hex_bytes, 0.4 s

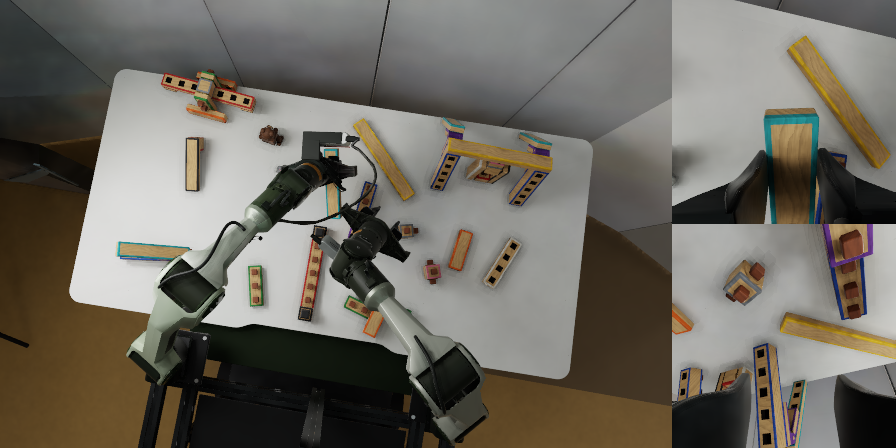R 100 1135 131, 34 84 42, -78 0 62, 46. L -12 1167 264, 31 87 39, 95 -30 -8, 31. Camera 1295, 0 99 11, 100 0 0

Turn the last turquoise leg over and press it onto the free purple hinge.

8ECA937AB7536F848488A8008008008017FF800FFF
